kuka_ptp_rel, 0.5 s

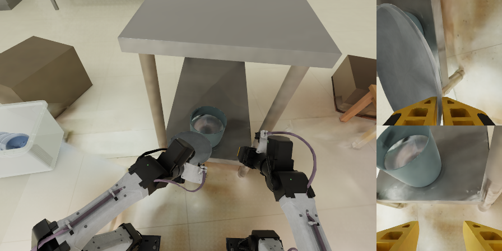R joints 2 54 51 -39 -8 13, 289 -196 418, 74 18 -65, -1 -96 -28, 39. L joints -43 67 61 -49 -10 66, 244 43 396, 54 -26 -80, -79 19 -59, 3. Camera -75 19 1036, 62 2 -79, 3 -100 0

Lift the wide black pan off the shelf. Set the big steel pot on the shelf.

R: PTP_REL {A1 -14.58, A2 -3.35, A3 -3.96, A4 0.56, A5 -16.21, A6 -15.45}
R: GRIP(39.8)
L: PTP_REL {A1 2.27, A2 10.62, A3 8.12, A4 4.04, A5 1.11, A6 2.76}
L: GRIP(0.0)
